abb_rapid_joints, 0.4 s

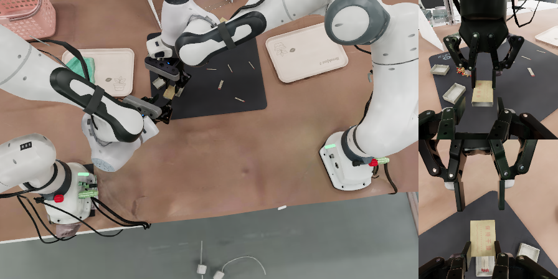R joints 22 50 44 -93 -14 131 -84, 300 104 82, -32 20 -93, 53 85 0, 37. L joints 20 27 -85 -165 136 114 -148, 245 138 102, 73 -45 -50, -52 -85 0, 50. Camera -163 3 1040, 25 -2 -97, -11 -99 -1
T_ROB_R: MoveAbsJ [22.0,49.8,44.3,-92.6,-13.8,130.5,-83.8], vmax, fine, tool0;
T_ROB_R: g_MoveTo 36.9;
T_ROB_L: MoveAbsJ [19.9,26.6,-84.8,-164.8,136.0,114.0,-147.7], vmax, fine, tool0;
T_ROB_L: g_MoveTo 50.3;

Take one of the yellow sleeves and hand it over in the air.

T_ROB_R: MoveAbsJ [22.0,49.8,44.3,-92.6,-13.7,130.5,-83.9], vmax, fine, tool0;
T_ROB_R: g_MoveTo 36.4;
T_ROB_L: MoveAbsJ [11.2,29.4,-73.1,-160.9,140.6,112.6,-147.6], vmax, fine, tool0;
T_ROB_L: g_MoveTo 49.9;
